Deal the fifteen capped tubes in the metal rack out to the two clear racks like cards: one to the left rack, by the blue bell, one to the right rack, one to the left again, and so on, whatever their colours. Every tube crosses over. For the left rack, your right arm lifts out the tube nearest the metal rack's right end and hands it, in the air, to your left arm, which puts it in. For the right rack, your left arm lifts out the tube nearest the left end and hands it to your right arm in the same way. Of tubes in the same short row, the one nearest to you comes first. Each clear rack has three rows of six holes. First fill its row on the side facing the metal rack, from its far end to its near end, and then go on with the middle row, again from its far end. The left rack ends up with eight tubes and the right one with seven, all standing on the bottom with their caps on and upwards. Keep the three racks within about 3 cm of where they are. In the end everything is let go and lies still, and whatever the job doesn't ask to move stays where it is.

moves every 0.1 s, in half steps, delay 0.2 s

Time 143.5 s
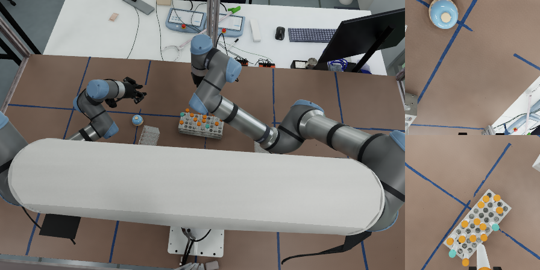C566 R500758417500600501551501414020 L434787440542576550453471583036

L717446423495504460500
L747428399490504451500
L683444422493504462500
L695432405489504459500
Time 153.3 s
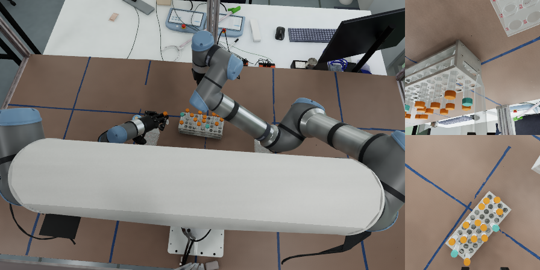C566 R501754417500600501551501414036 L451802410553556563424499565015

L429520485502490500490
L461510491
L480504496
L490502499
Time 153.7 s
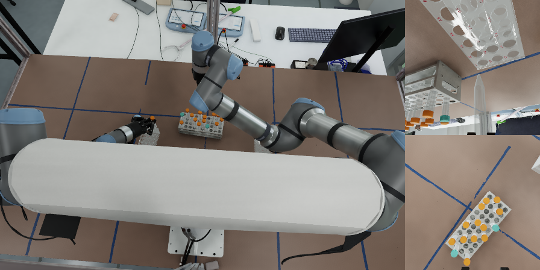C566 R501754417500600501551501414036 L438806408549556567420498561015

L494502498
hold
hold
hold
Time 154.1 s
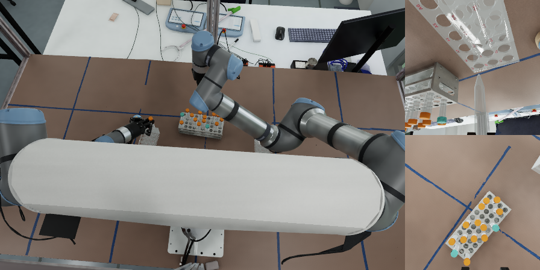C566 R501754417500600501551501414036 L437806408549556567420498560015

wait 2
R502512498500514500500 L502510502498500498490
R504524496500528500500 L500520504
R506534494500542500500 L500530504
R505540492500550500500 L500536504
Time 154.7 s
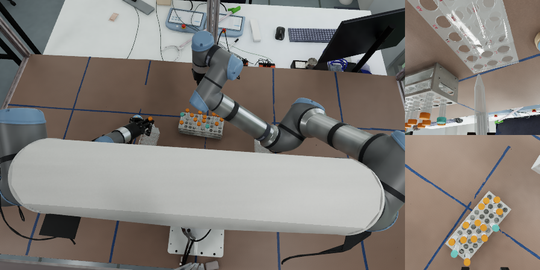C566 R501755417500600501548501412036 L437807408549556567420498560015

R505542490500556500500 L500540502
R505544490500558500500 L502542500
R505544490500558500500 L502542500
R505544490500558500500 L502540500
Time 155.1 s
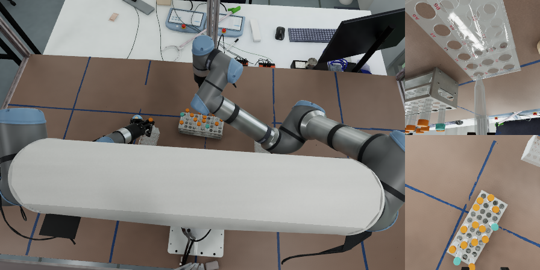C566 R502760416500600501528501404036 L437811408549556567420499560015

R503532492500544500500 L502530502
R504530494500544500500 L502528502
R504528494500546502500 L502528502
R504520496500536502500 L502522500
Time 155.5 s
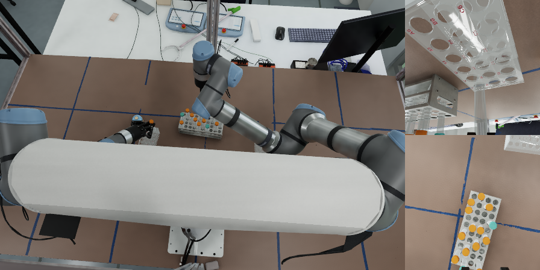C566 R502765415501600501506501400036 L437815408549556567420499560015

R504522494500540502500 L502522500
R504522494500544500500 L502522500
R502516496500536500500 L502516500
R502516496500540500500 L500518502
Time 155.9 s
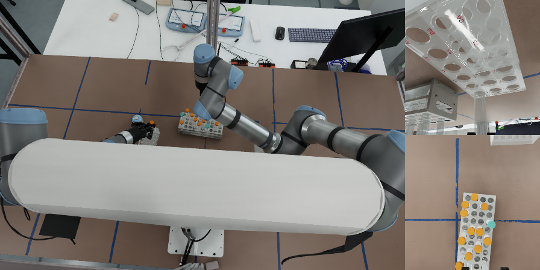C566 R503768415500600501489501401036 L437818408549556567420499560015

R502518496500544500500 L500518502
R502514496500536500500 L500514502
R502516496498540500500 L502514500
R502516496498544500500 L502514500
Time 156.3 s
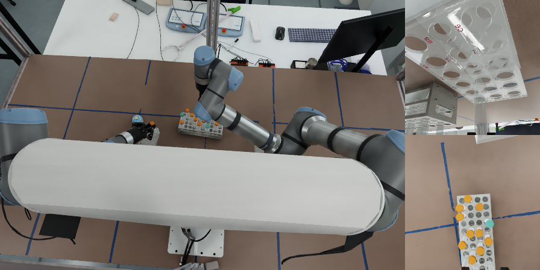C566 R503770414501600501472501404036 L437820408549556567420499560015

R502516496500548504500 L502514500
R502516496503552508500 L502516500
R500512498502540506500 L502512500
R498510498509536515500 L502512500
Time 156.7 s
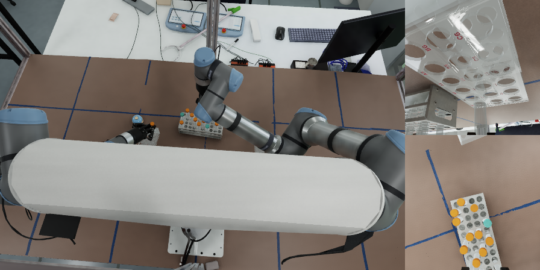C566 R504772414500600500455500411036 L437822408549556567420499560015

R498508498514534521500 L502510502
R498508500520528531500 L500510502
R498508500527522536500 L500510502
R498504498522514530500 L500508500
